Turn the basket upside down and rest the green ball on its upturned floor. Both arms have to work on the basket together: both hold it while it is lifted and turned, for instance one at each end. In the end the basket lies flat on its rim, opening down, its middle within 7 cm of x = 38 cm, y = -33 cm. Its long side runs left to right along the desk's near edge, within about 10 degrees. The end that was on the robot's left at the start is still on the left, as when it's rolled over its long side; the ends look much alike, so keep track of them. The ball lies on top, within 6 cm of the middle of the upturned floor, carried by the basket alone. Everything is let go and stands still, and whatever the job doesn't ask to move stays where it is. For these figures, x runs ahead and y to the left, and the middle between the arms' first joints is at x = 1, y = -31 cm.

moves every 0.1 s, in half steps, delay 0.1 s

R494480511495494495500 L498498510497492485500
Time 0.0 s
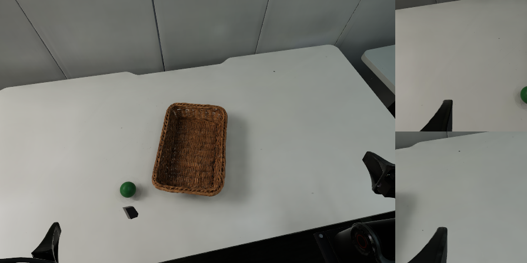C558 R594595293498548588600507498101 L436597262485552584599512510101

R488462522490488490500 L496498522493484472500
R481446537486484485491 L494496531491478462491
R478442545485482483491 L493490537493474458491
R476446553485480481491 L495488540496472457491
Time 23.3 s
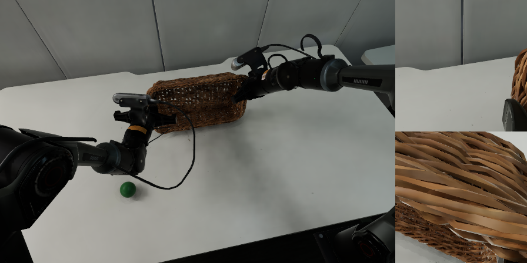C558 R538633369469579553582495556016 L471631356508524597600500491012

R506492489 L505508495501504516490
R508494487 L505508495501506516490
R508494487 L505508495501506516490
R506492491 L505508495501504516490
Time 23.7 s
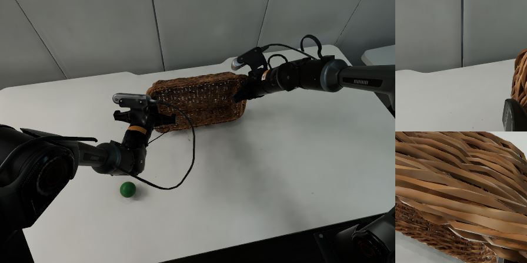C558 R538633369469579553582494556016 L471631357509523597600500491012

R505496493 L505510495499504516490
R503498492 L503512494499504514490
R501500496 L501514496498504512490
L501512496498502510490
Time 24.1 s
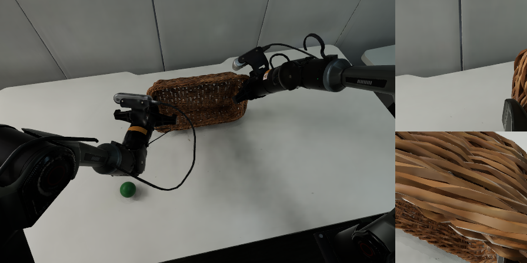C558 R539632368469580552582494557016 L472630356509521597599503490013

L500510498497502508490
R500496502 L500510498497502508490
R500496502 L500510498497502508490
R500496502 L500508498497502506490
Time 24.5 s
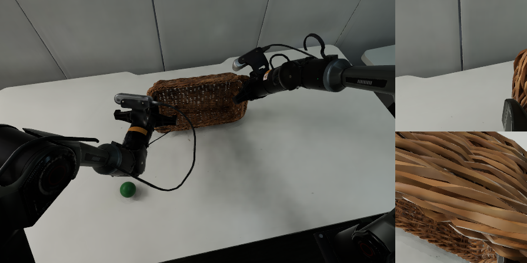C558 R539633368469580552582495557015 L472630356509521597599504490013

R500496502 L500508498497502506490
R500496502 L500508498
R500496502 L500508498
R500496502 L500508498
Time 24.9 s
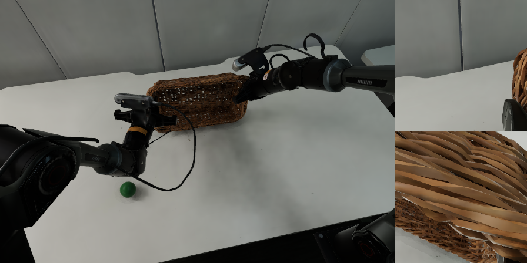C558 R539633368469580552582495557015 L472630356509521597599505490013

R500496502 L500508498
R500496502 L500506498
R499496504 L498506498
R499496504 L498506498
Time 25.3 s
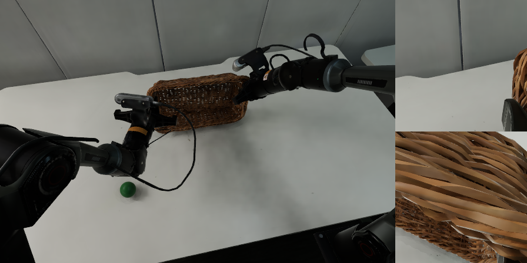C558 R539633367469580551582495557015 L472631356509521597599505489013

R500496502 L498504498
R500496502
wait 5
R502510490514500503490 L503516486501498504508
R506522479526500505490 L505528472503498509500
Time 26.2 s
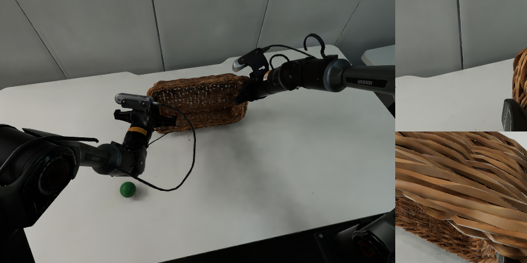C558 R539633367469580551582495557015 L472631356509522597599507489014

R507524473537500509490 L509534461498496510500
R509520475543502512490 L509524459496490499500
R510510477547504513490 L509516459494486497500
R513510476545506512490 L513520453489486496500
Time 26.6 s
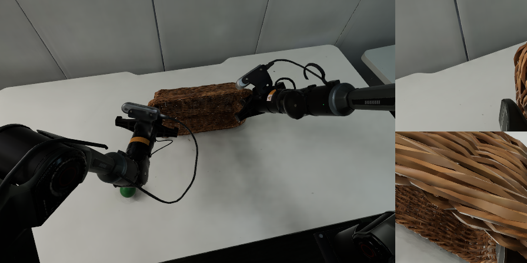C558 R539636360465569563580487558015 L472634351506522597597521490018

R517514475543506512490 L515522450486488497500
R519516473543506512490 L516528448484488497490
R519520473537508509490 L516536444480488498490
R519524473532510504490 L515546442477486502504
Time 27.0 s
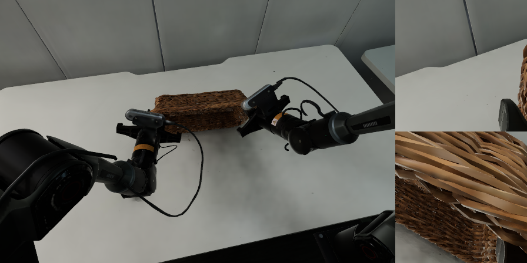C558 R541636354462550578581478554015 L473634345498523597597525496018

R521532471517514495509 L528546438474488489516
R526540470504520487500 L542542435472488477515
R532550471490526488514 L544528435479488449525
R534552472483530495496 L538510438486484432516
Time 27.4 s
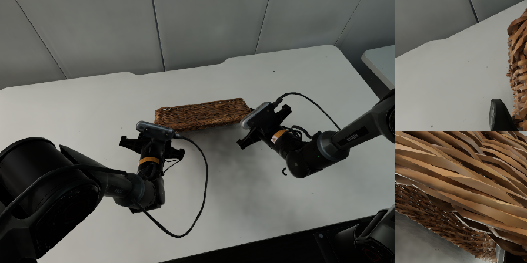C558 R541638348465541584579464550018 L475641335492537593593536493037

R526540470477528512511 L526502444491482429514
R525534466473530528510 L515498454493478430507
R522538455467526537527 L513502462493478438500
R526526456470528539519 L509496471496474444500
